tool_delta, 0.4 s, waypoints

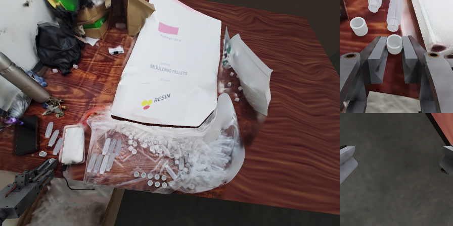R 365 503 -187, 1 96 29, 72 -21 66, 83. L -400 632 94, -2 68 74, 100 0 3, 16. Camera 651, 8 88 47, 100 -9 0

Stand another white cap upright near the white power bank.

L499501501500500500495
